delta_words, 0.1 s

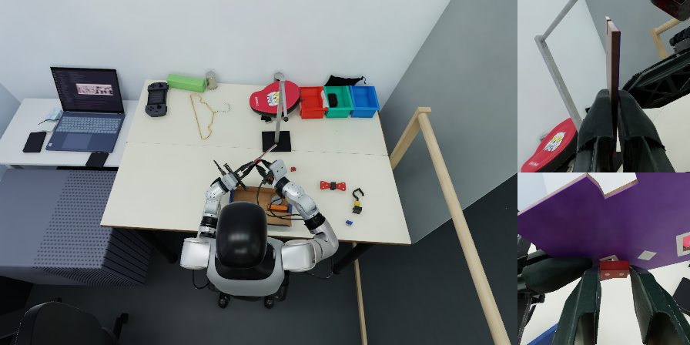R 10 868 529, -67 6 74, 74 2 67, 22. L -20 861 521, 78 -39 49, 62 38 -68, 4. Camera 1072, 1 87 49, 100 -1 0

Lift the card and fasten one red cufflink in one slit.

R right 1 up 3 near 1 tipaway 8 cw 5 tipright 8 close 11 L right 2 down 1 near 1 tipaway 0 close 4
